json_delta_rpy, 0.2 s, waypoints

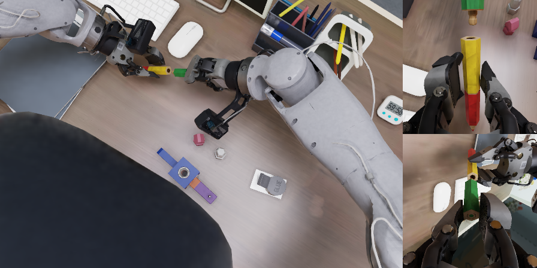R 408 116 211, -17 75 -64, -14 62 77, 19. L 391 206 140, 17 -82 -54, -98 -20 -1, 20. Camera 194 -44 967, 15 9 -98, 54 -84 0

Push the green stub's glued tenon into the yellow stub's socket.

{"right": {"position": {"x": 0.5, "y": 1.3, "z": -1.1}, "rotation": {"roll": 0.0, "pitch": 0.2, "yaw": -0.1}, "grip": 0.00}, "left": {"position": {"x": 0.1, "y": 0.8, "z": -0.7}, "rotation": {"roll": 0.1, "pitch": 0.1, "yaw": -0.1}, "grip": 0.00}}
